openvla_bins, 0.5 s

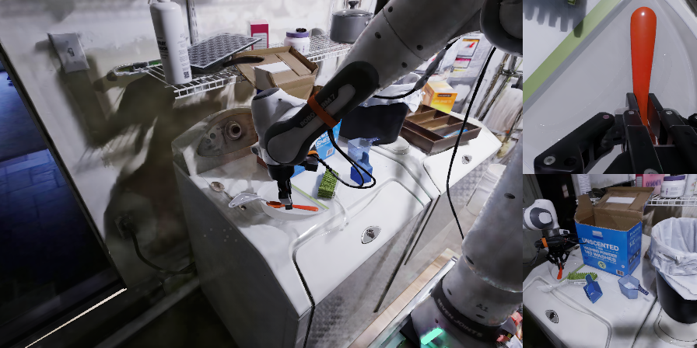R 83 91 810, 23 81 54, -10 57 -81, 16. Camera 567, 1 -81 -59

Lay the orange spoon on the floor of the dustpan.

128 128 129 128 128 127 0
